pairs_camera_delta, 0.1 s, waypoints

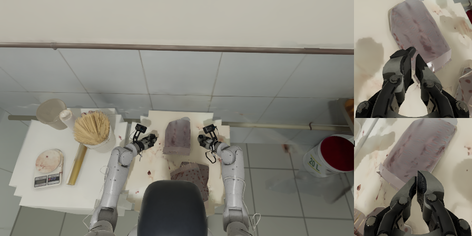R 131 125 1275, -65 -28 71, 76 -25 60, 0. L -131 125 1277, 64 -30 71, 77 23 -60, 0. Camera 1319, -1 -48 -88

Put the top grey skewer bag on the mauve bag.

R: position x=+12 y=+37 z=-44 rotation rx=+0.3 ry=+0.1 rz=-0.3 | L: position x=+8 y=+53 z=-52 rotation rx=+0.9 ry=-0.6 rz=+2.9
